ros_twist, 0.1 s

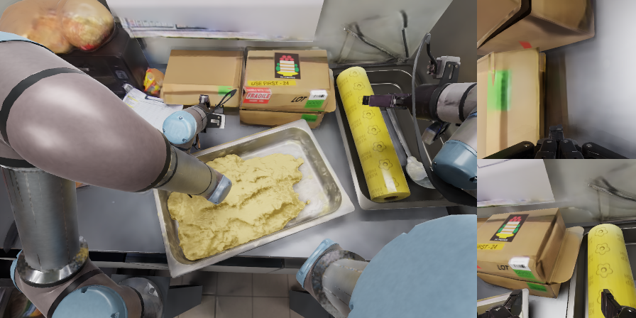R 521 -330 233, 60 37 -71, 23 -93 -29, 87. L 622 152 35, 70 -8 -71, -70 8 -71, 1. Camera 81 2 769, 43 4 -90, 4 -100 -3

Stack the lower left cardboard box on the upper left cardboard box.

right_twist: {linear: {x: 0.000, y: 0.000, z: 0.000}, angular: {x: 0.00, y: 0.00, z: 0.00}}
right_gripper: {position: 0.088}
left_twist: {linear: {x: 0.011, y: 0.006, z: 0.051}, angular: {x: 0.00, y: 0.00, z: 0.00}}
left_gripper: {position: 0.000}
